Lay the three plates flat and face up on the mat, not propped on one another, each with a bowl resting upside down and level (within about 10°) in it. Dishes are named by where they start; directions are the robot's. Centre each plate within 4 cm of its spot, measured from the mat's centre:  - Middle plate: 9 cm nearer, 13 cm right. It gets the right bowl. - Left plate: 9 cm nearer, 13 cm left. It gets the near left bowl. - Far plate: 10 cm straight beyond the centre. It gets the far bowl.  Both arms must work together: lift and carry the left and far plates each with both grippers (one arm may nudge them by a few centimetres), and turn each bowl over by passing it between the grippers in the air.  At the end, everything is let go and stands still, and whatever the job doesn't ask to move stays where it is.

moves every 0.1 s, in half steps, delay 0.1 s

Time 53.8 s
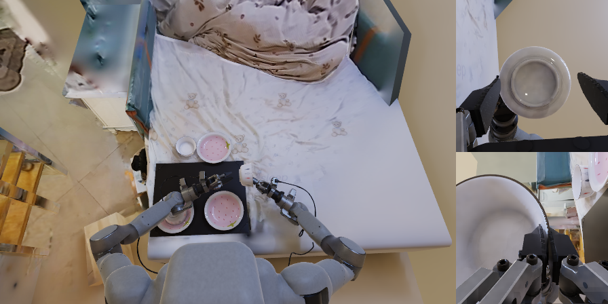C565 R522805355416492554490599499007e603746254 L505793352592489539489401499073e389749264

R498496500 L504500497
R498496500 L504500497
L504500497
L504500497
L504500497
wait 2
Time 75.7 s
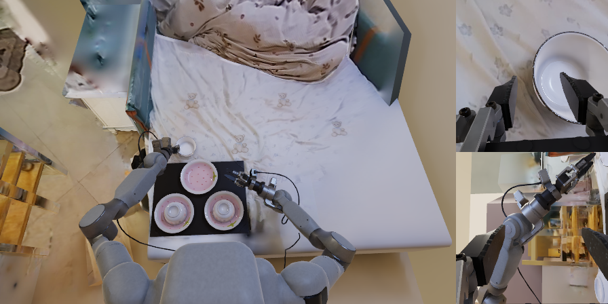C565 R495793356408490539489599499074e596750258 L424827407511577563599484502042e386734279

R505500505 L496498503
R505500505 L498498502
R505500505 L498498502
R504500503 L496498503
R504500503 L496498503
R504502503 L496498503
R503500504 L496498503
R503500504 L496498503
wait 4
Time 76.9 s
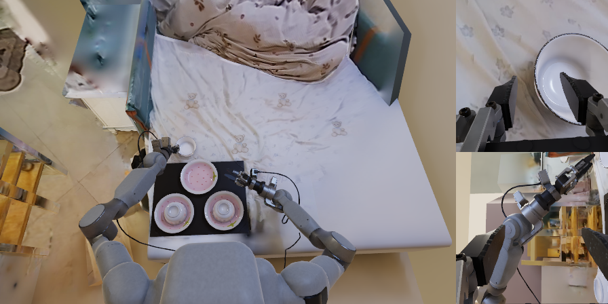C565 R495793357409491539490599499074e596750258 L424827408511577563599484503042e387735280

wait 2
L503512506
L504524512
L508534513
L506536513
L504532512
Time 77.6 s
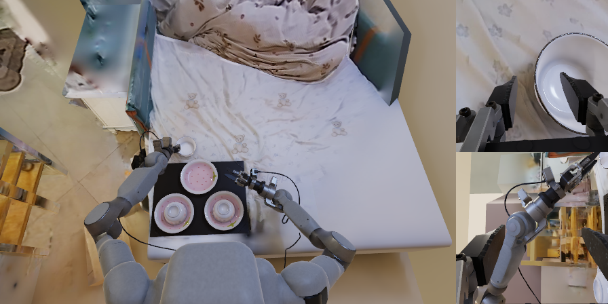C565 R495793357409491539490599499074e596750258 L425832410511576563599483502042e390736282

L503526510
L503520508
L503516506
L503514504
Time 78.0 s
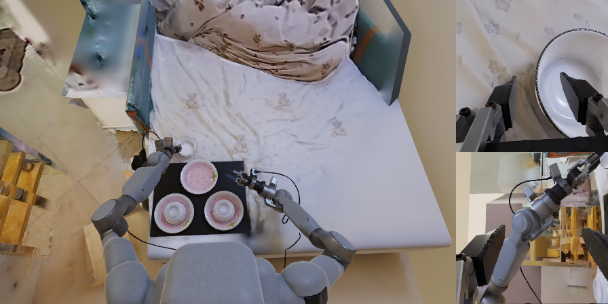C565 R495793357409491539490599499074e596750258 L425836412511577563599484503042e395737285

L504514503
L504514503
L505514505
L503510504
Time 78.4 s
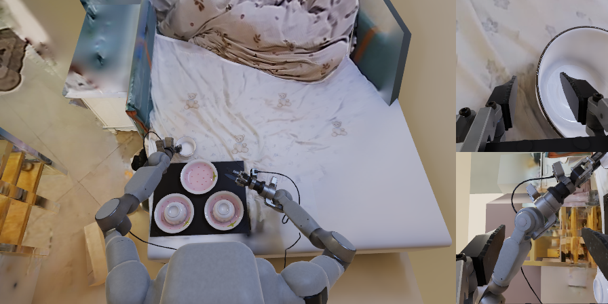C565 R495793357409491539490599499074e596750258 L425838413511577563599484503042e397738286

L504506501500500500460
L504504499500500500460
L504502497500500500470
L504502497500500500490
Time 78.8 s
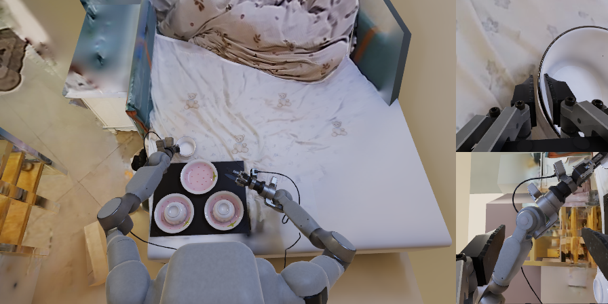C565 R495793357409491539490599499074e596750258 L425838414511577563599484503007e398738286

L504502497500500500494
L504502497500500500494
L504502497500500500494
L502502498
L502502498
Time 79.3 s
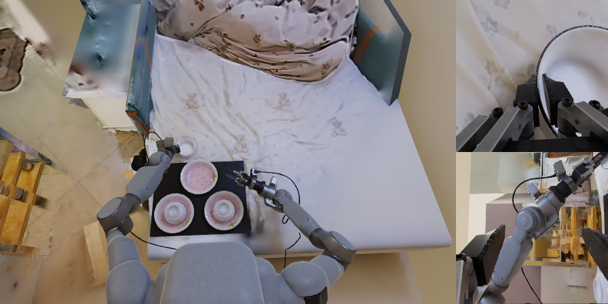C565 R495793357409491539490599499074e596750258 L426838414511576564599484503007e397738286

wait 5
R498500498 L502494500
L502488500
R492498499 L503468496501500494494
R486498498e502490518 L509450495501500490494
R477494497e503488522 L514434484501502478494
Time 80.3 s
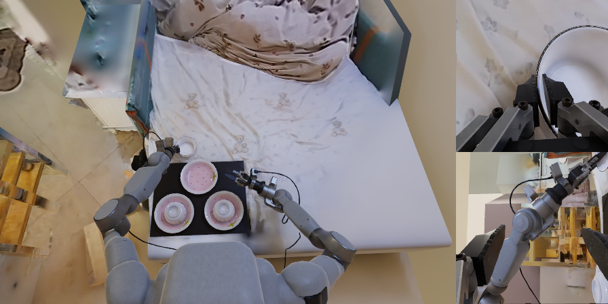C565 R494793357409491540490599499074e596749260 L426833411515576563598479503007e391736282

R471496494 L527424474502502467494
R471496496 L529430458502502457494
R471494496 L541438446503502449494
R471492496 L544454434501502445494
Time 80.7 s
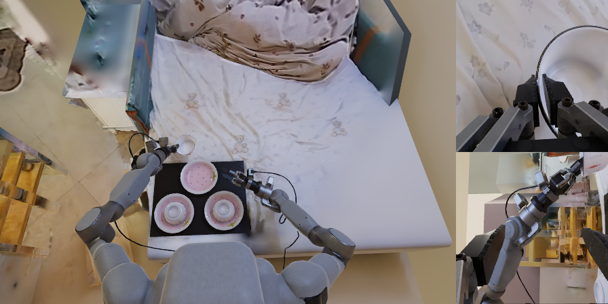C565 R490793357409491540490600500074e596749262 L431821404535569563589454502007e382735273

R469492496e494496517 L543460430501502445494
R469494496e494496519 L543466426501502445494
R469494494 L542470424501502443494
R471496496 L542474422501502443494e492526439
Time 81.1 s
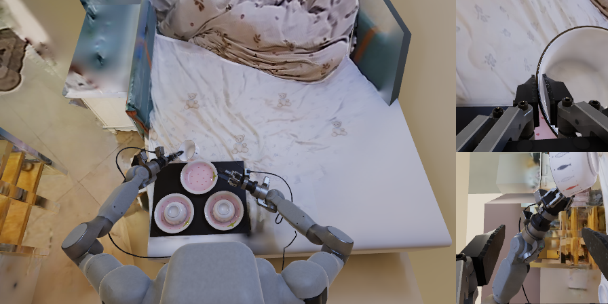C565 R484793356409491540490600500074e595749264 L442813387563546563559419500007e375738259

R469494496 L540476422499502446494e498530442
R471494496 L540474424499500444494
R471492496 L540472424499500444494
R471492498 L538476424499502446494
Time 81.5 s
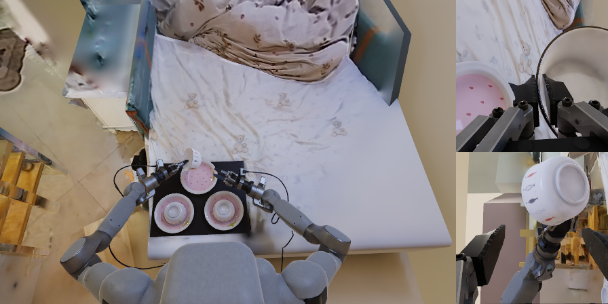C565 R480792356409491540490600500074e593749264 L449807373575522562528404500007e376742250

R471494498e492500515 L541478426499502448494
R475494497e492498515 L533482441500500456494
R477494495 L528486450499500464494
R483496496 L518490467499500474494
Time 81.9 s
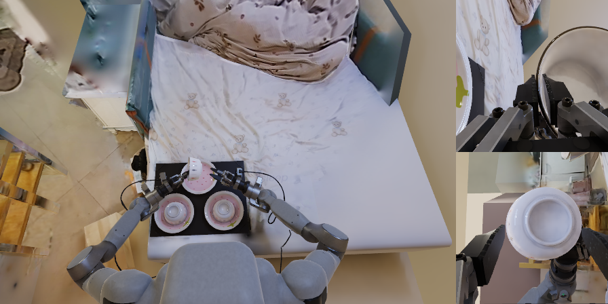C565 R476792356409491540490600500074e592750266 L456803360579497561496400499007e379747245

R488496498 L512494480500500484494
R494498497 L505494493499500492494e499498506
R496498499 L502496500e495494509
R496498499 L500494502
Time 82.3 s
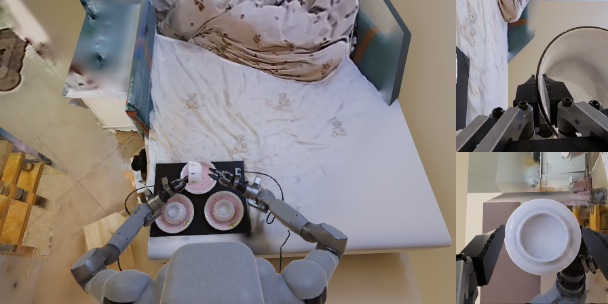C565 R475792356409491540490600500074e592750266 L458803357579492561490401501007e380749244

R496496499 L501492504
R496498499 L501494504
R496498499 L501492504
R496498497 L501492504
R498498498 L501492504
R498498498 L501494504
R498498498 L501494504
R498498498 L501494504
R498498498 L501494504
R498498498 L501494504
L500496502
hold
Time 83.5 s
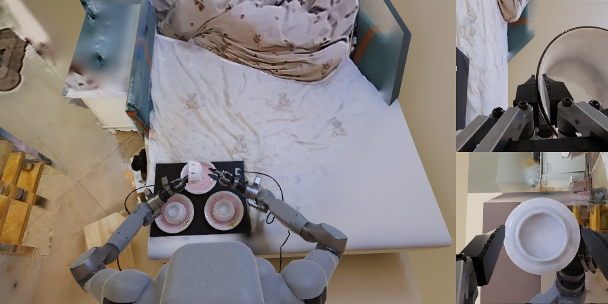C565 R475791356409491539490599499074e591750266 L458802357579492561489401500007e380749245

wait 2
R490498497
R479498497
R473500497
R478500499
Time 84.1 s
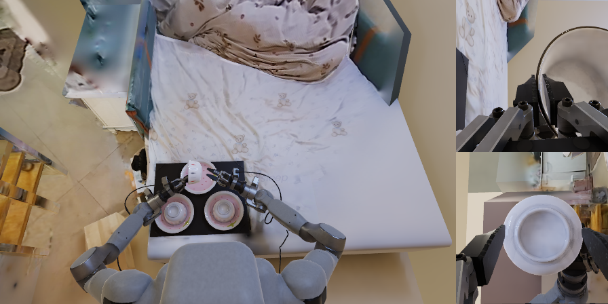C565 R471791355408491539489599499074e590751267 L458802358579492561489401500007e380749245

R482500500
R486500500
R486500500
R488500500
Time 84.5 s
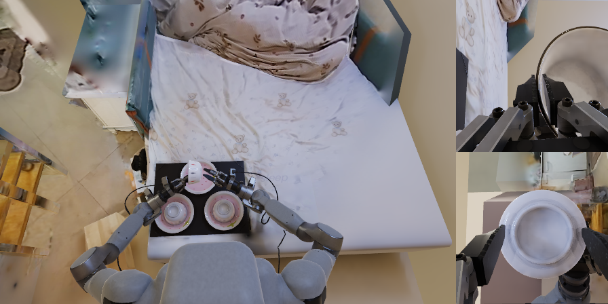C565 R468791355408491539489599499074e589752267 L458802358579492561489401500007e380749245

R488500500
R490500501
R494500501500500498460
R498500502500500498460
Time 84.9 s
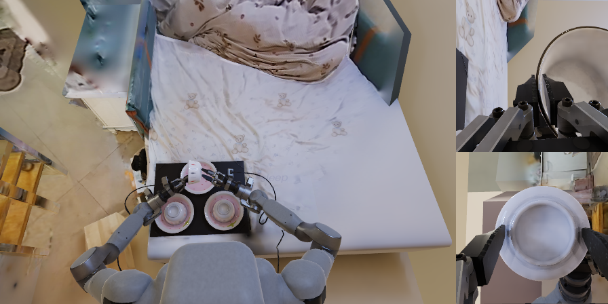C565 R466791355408491539490599499062e588752267 L457802358579491561489401500007e380749245

R500500502500500500460
R498502500500500500460 L504502497
R498502500500500500460 L504502497
R498502500500500500460
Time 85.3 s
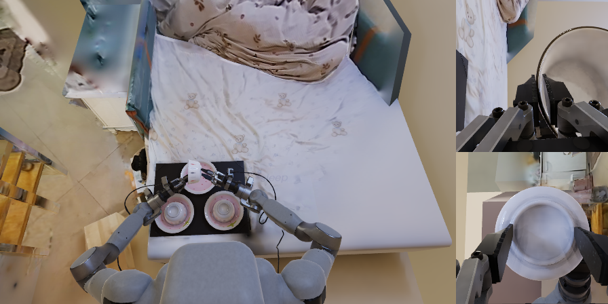C565 R466791355408491539490599499060e588752267 L457802358579491561489401500007e380749245

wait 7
L502500498500500500540
L502500498500500500540
L489504495500500500539
R504498501 L473510495500498502519
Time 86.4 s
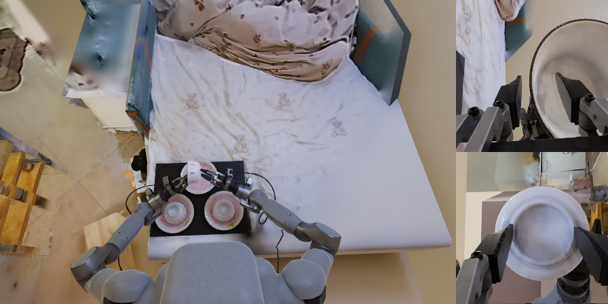C565 R465791355408491539490599499060e588752267 L459801357579490560488401499045e379748245

R506498501502500498490 L452514488499496504511
R510500503501498496490 L437514482499498504506e471474498
R509506505504496485490 L420512474500500512514e457458494
R507510507509494477490 L414512473501500520512
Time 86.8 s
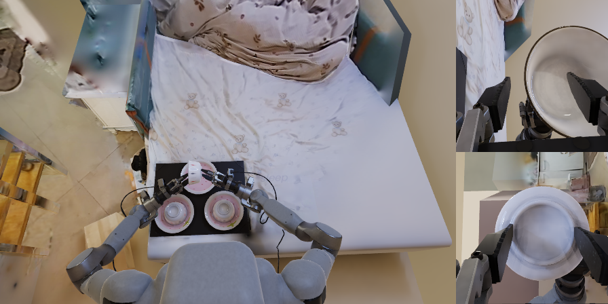C565 R467793355407496538496600500060e589751268 L450802353580492559490400499058e375743243

R501512510514492466490 L412500473502502534519
R498518512515490458490 L418496472501506542513
R492514513516486454490 L420482476505508552519
R486516514518486451490 L427478481508508558513
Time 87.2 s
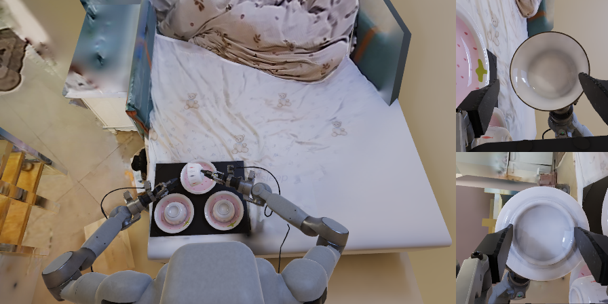C565 R467799357408521532525596509060e593745273 L435803347582514556519402497080e364729238

R484514514520486449490 L429470481508508558519
R483516512518484449490 L433470481508510558513
R484516514518484449490e483480541 L431470481508510558510
R482516515520486449490e471484544 L431468483508510558505
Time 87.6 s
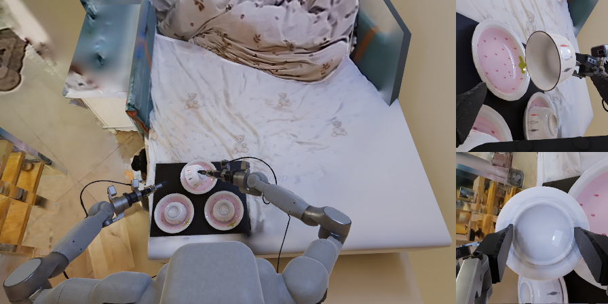C565 R465807360421556527562574526060e590738283 L420798342571549551561422489099e354706232

R479514513518486449490 L431470481507508556500
R479516513518484449490 L433470483507508556500
R480516515520484449490 L446476485506508548500
R484520514518486449490 L456476490505506538500
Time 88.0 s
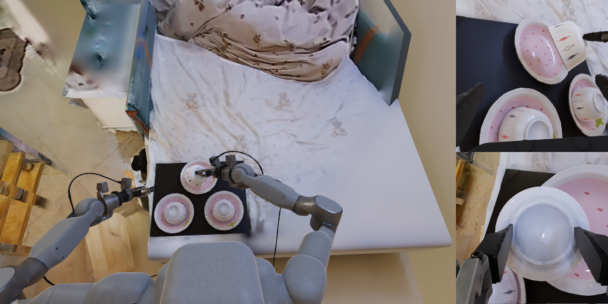C565 R462812363444578528581543541060e580735294 L408795337553569549584449482100e351692227

R484522514518486449490 L467484492503504524500
R486524516518486449490e418460567 L473486497502502516500
R490520513515488458490e425454560 L482494502501498508500
R496514517513490464490 L487494506
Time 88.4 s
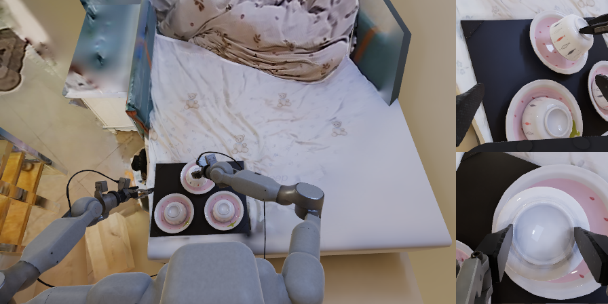C565 R458816364466588533585514551060e569731303 L406793336548574548588457479100e351687225

R504512514509494475490 L488498504
R499508508504498485490 L486498504
R503504508503500492490e483470520 L486498504
R503500506e492470517 L486498504
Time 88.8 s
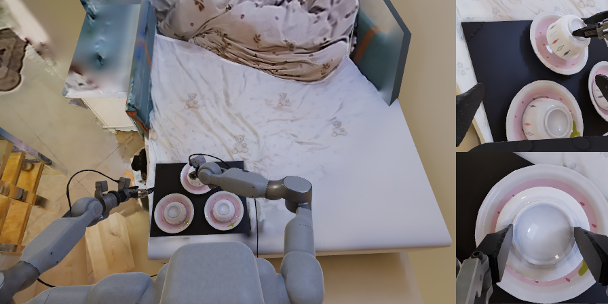C565 R458818365477591535585501553060e561727308 L406793336548573548588457479100e351687225

R505496509 L486498504
R505498505 L486498504
R504500503 L488500504
R503500504 L492500503
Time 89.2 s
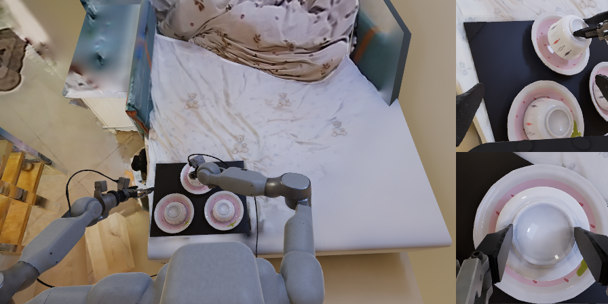C565 R458818365477591536584500554060e560725309 L405793337547574549588457480100e351687225

R503500504 L496500501
R503498504
R503498504
R503498504
R503498504
R503498504
R503498504
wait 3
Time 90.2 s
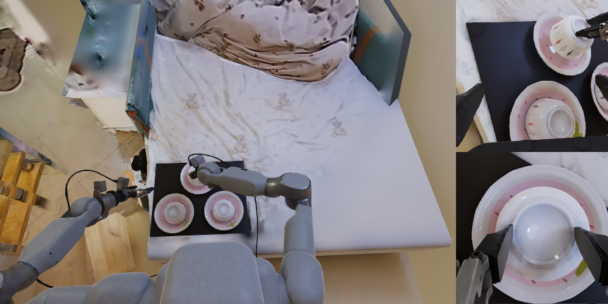C565 R459818366478591536585500553060e560724309 L404793337547574549588457480100e351686225

hold
R500510500
R500520500
R502530498e489490508
R499534494e487484510
R502526500
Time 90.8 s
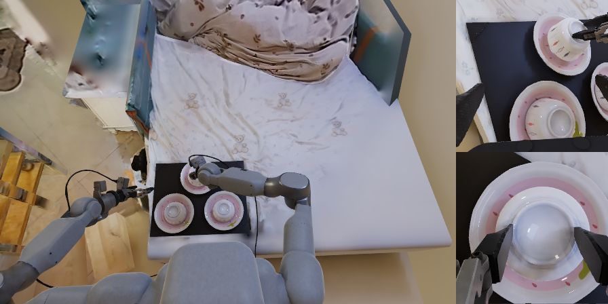C565 R458822366477591536585500553060e559724310 L404793337547574549588457480100e351686225

R503520504
R502516500
R499518496e491490507
R499520494e489486508
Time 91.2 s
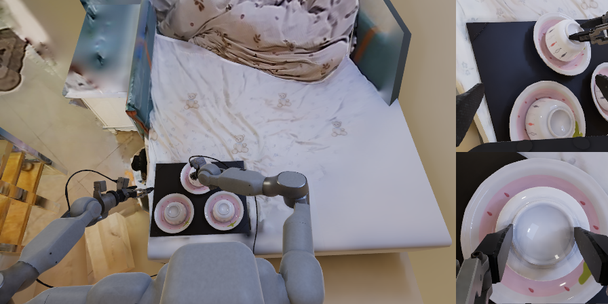C565 R459825366477590536585501553060e558723311 L404793337547574549588457480100e351686225

R502516500
R502512502
R500508500500500500516
R497506496498500500516
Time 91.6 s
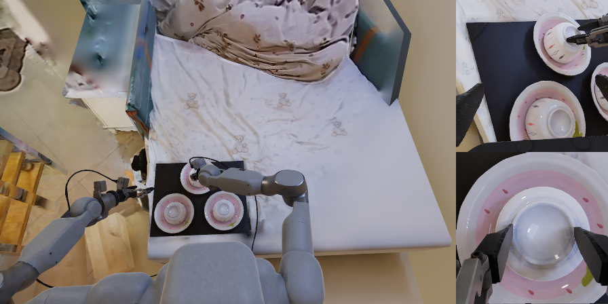C565 R459827367477590536585500553060e556721312 L404793337547574549588457480100e351686225

R499506496498500498514e493492505
R499506496500498498505e493492505
R500504498
R501506496
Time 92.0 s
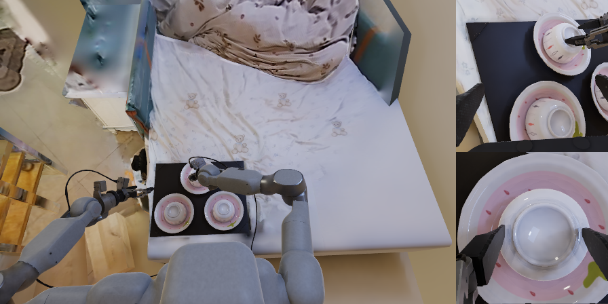C565 R458827367478590536585500553074e555721312 L404793337547574549588457480100e351686225

R501506496
R501506496
R501506496
R501506496
R501506496
R501504496
R499502496
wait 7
R502494498
R504486497498502502500
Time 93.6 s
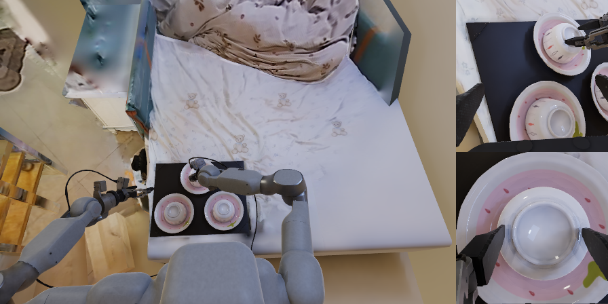C565 R459827366478591536584499554074e557720312 L404793337547574549588457480100e351686225

R520468495499504506510
R535454493501506508510
R560440480502508514515
R572432466501510520510
